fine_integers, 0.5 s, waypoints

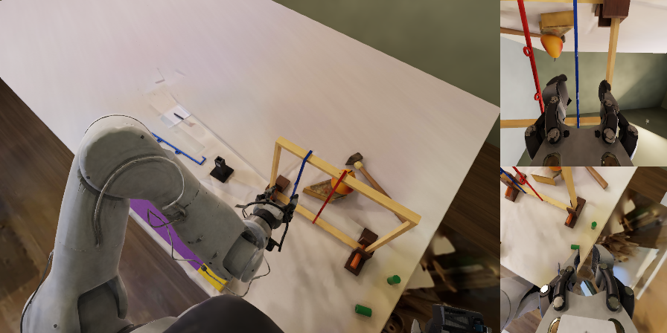R 413 -254 211, 61 36 -71, 50 -86 0, 22. L 472 154 176, 89 12 -43, -14 99 -1, 54. Camera 177 17 868, 38 33 -86, 66 -75 0
41264,-25381,21116,-26367,-7112,-10934,2169,47213,15377,17630,-1528,20152,794,5370

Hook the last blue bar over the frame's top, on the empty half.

41265,-25382,21123,-26371,-7124,-10911,2240,44056,25981,16936,-6909,24274,1285,5437
